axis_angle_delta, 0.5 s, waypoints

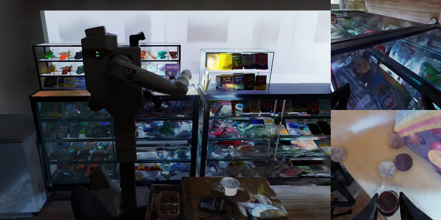R 438 324 25, -43 38 -82, 74 66 -8, 26. L 352 248 -100, 75 1 -66, -66 1 -75, 89. Camera 62 -1807 640, 13 93 -34, 99 -14 0

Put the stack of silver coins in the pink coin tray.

right position: -0.3 0.0 2.5; rotation: 0.01 0.22 0.98 0.2; gripper: 1.8
left position: -0.1 0.2 0.0; gripper: 8.9
